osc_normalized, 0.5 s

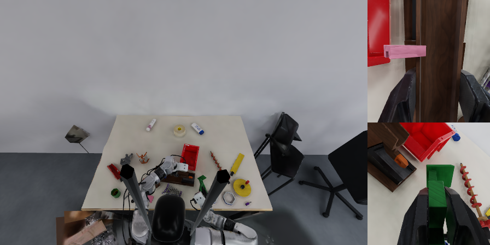R 244 -146 116, 93 18 -33, 34 -79 52, 12. L 348 7 79, -2 -24 -97, -100 8 0, 37. Camera -49 -47 1061, 65 3 -76, 6 -100 1

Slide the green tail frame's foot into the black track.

[0.081, -0.023, -0.081, 0.451, -0.100, -0.295, 1.00, 0.000, 0.000, 0.000, 0.000, 0.000, 0.000, 1.00]
